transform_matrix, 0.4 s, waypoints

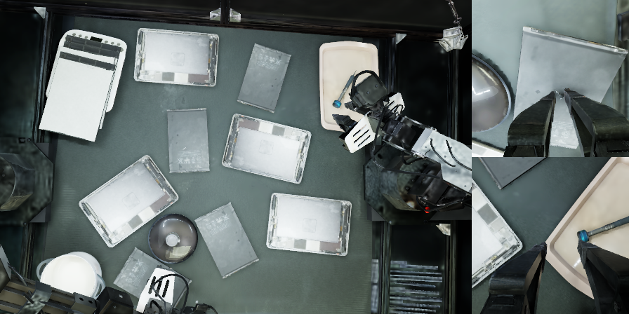R 163 -297 93, 44 37 -82, 64 -77 0, 31. L -248 124 16, 0 1 -100, -96 28 0, 8. Camera 6 -12 840, 7 -6 -100, 0 -100 6
right matrix: 0.633 0.638 0.438 0.163 0.522 -0.770 0.366 -0.297 0.571 -0.003 -0.821 0.093; gripper: 0.031
left matrix: -0.279 -0.960 0.004 -0.248 -0.960 0.279 0.006 0.124 -0.007 -0.002 -1.000 0.016; gripper: 0.008

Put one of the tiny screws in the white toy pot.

right matrix: 0.633 0.638 0.438 0.163 0.522 -0.770 0.367 -0.298 0.571 -0.004 -0.821 0.092; gripper: 0.030
left matrix: -0.393 -0.920 0.002 -0.241 -0.920 0.393 0.005 0.164 -0.005 0.000 -1.000 0.076; gripper: 0.000
